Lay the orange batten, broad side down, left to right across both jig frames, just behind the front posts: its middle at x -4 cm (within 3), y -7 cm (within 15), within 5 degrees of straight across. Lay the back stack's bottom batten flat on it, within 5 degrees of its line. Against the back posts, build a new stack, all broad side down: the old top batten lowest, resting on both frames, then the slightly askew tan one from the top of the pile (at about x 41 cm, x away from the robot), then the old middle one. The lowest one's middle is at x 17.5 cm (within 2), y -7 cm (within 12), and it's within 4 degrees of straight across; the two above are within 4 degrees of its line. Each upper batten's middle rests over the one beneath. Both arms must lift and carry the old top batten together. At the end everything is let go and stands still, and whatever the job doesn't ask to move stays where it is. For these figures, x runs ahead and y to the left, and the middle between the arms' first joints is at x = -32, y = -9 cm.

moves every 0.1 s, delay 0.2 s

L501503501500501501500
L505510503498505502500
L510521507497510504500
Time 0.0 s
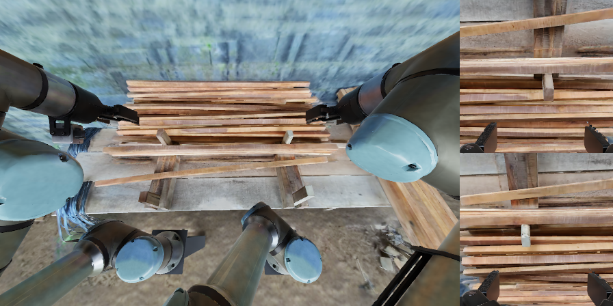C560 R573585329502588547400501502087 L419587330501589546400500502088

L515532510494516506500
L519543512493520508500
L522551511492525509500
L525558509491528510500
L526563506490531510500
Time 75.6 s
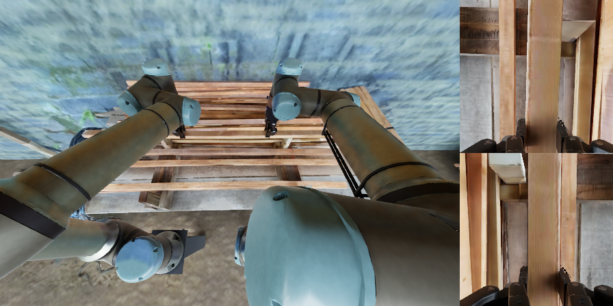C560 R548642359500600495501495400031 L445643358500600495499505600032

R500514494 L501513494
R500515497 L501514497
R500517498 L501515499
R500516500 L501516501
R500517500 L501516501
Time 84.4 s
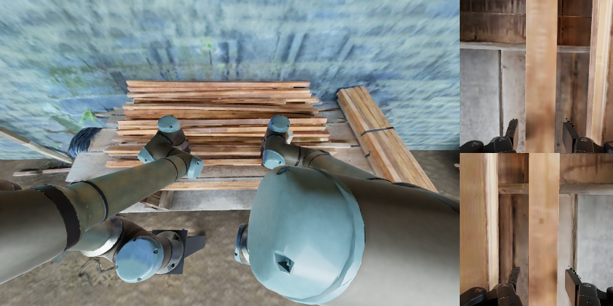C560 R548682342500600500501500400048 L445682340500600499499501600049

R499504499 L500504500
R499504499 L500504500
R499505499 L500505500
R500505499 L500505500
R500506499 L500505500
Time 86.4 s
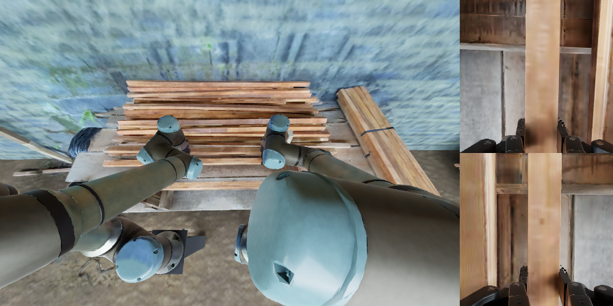C560 R547680341500600499501499400031 L445681339500600500499500600032

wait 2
R500494502 L501493504
R500487504 L501486507
R500477509 L500475513
R499471512500501501490 L500469517500501500490
R499476515 L499473519
R499484515 L499482517
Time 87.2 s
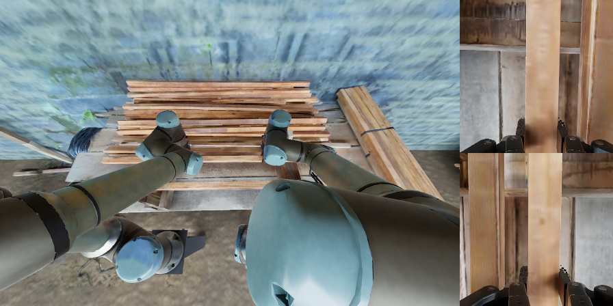C560 R548675343500600500501500400031 L445675342500600500499500600032

R499491515 L499490515
R499493514 L500493513
R499496509 L500496509
R499499508 L500498508
R499499508 L500498509
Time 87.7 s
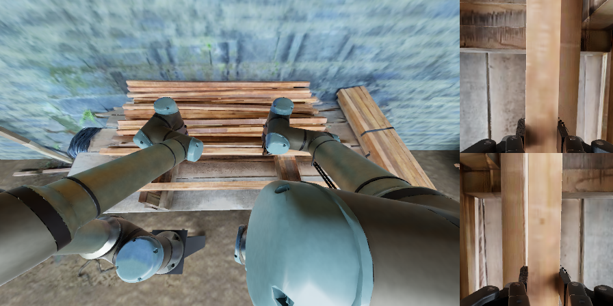C560 R548668350500600500500500400031 L445668350500600500500500600032

R499499510 L500498510
R499500509 L500500509
R499502508 L500501508
R499502508 L500501508
R499502508 L500500507
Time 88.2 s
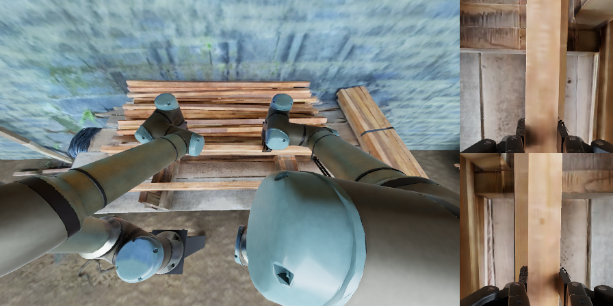C560 R548667354500600500500500400031 L445668354500600500500500600032

R499502505 L500500504
R499503503 L500502503
R499503503 L500503504
R499504504 L500504505
R499503504 L500503504
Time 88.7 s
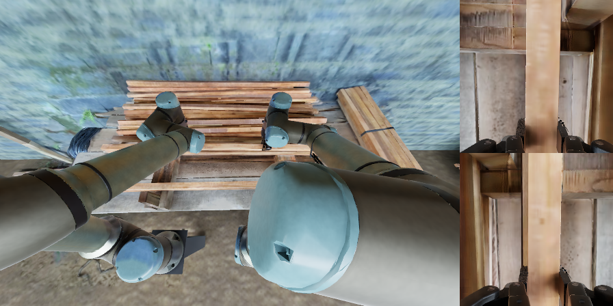C560 R548668356500600500500500400031 L445668356500600500500500600032

R499503504 L500502503
R499503504 L500502503
R499503503 L500502503
R499503502 L500502502
R499503501 L500502501
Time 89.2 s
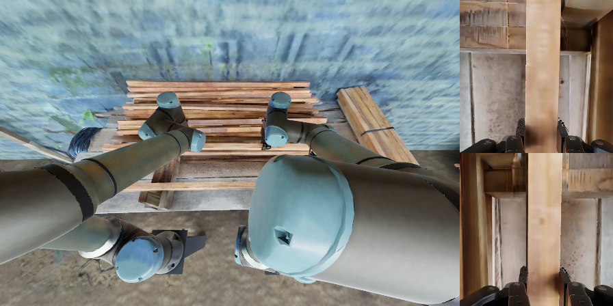C560 R548669358500600500500500400031 L445670358500600500500500600032

R499504501 L500502501
R499504500 L500503501
R499504500 L500503500
R499504499 L500503500
R499504499 L500503499
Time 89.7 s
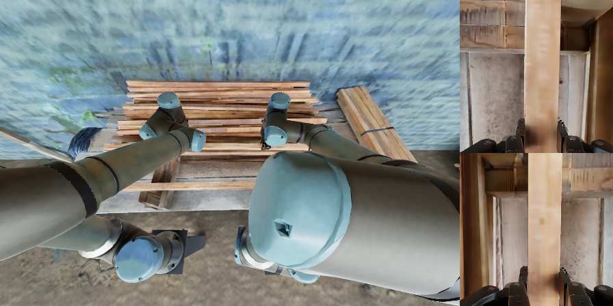C560 R548670359500600500500500400031 L445670358500600500500500600032

R499505499 L500504499
R499505499 L500504500
R499505500 L500504500
R499504500 L500503500
R499503499
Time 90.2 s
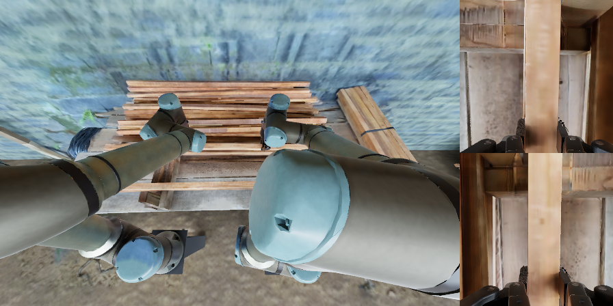C560 R548671359500600500500500400031 L445672358500600500500500600032

R499502499
hold
hold
R499501499500500500517 L500500499500500500517
R499500499500500500517 L500500499500500500517
R499500499500500500517 L500500499500500500517
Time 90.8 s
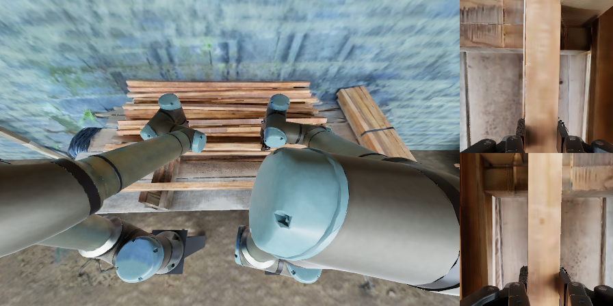C560 R548672359500600500500500400031 L445672358500600500500500600032

R500499499500500500511 L500499499500500500510
R500493500 L500492499
R500486500 L500486500
R500471501 L500471500
R500461500 L500461501
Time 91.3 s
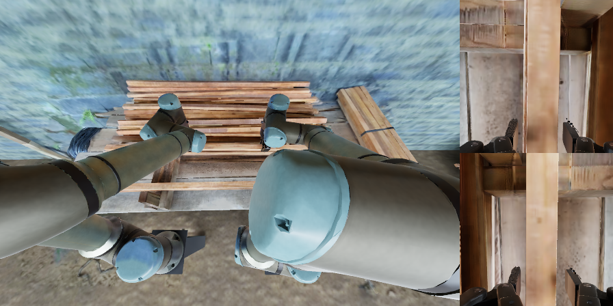C560 R547671358500600500500500400048 L445671358500600500500500600049

R500452500 L500452501
R500452500 L500452501
R500461501 L500461500
R500471501 L500470500
R500486500 L500486500
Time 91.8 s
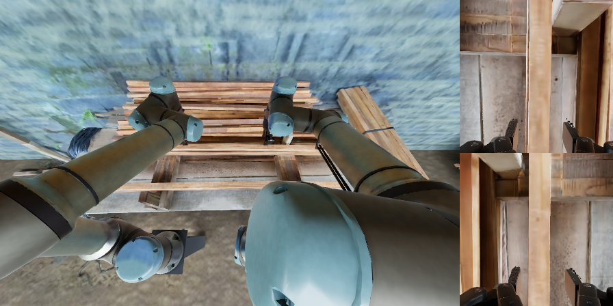C560 R547653358500600500500500400048 L445653358500600500500500600049

R500493500 L500493501
hold
hold
hold
hold
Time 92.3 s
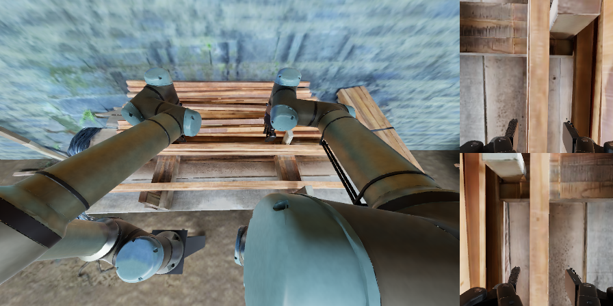C560 R547647358500600500500500400048 L445647358500600500500500600049

hold
hold
hold
hold
hold
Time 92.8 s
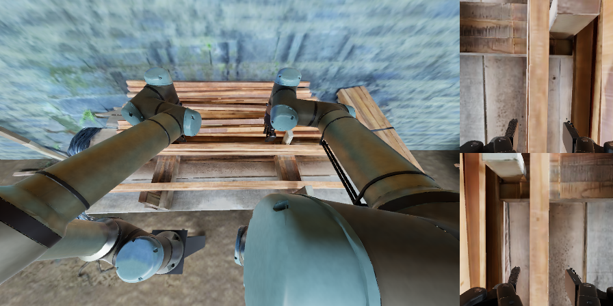C560 R547647358500600500500500400048 L445647358500600500500500600049

hold
hold
hold
hold
hold
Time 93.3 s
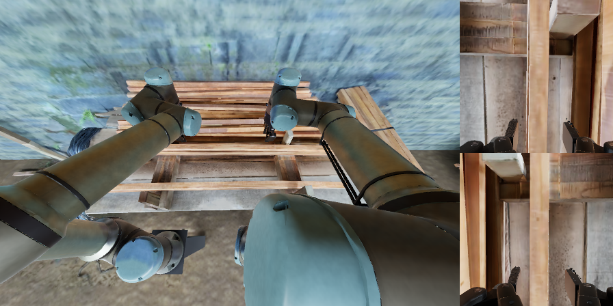C560 R547647358500600500500500400048 L445647358500600500500500600049

done
